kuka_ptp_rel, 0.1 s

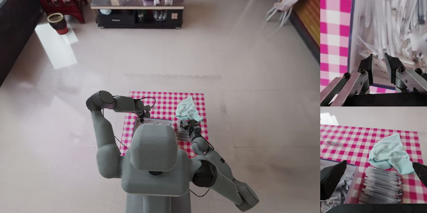R joints -88 41 22 137 57 -31 35, 420 -205 270, 80 13 -58, 15 -99 -2, 100. L joints -37 -69 117 -84 -77 31 20, 472 164 87, 1 0 -100, -97 -23 -1, 19. Camera -134 -32 1446, 49 3 -87, 5 -100 -1

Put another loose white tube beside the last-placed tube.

L: PTP_REL {A1 -0.59, A2 -0.81, A3 1.38, A4 -0.21, A5 -1.44, A6 -0.91, A7 -0.24}
L: GRIP(19.4)
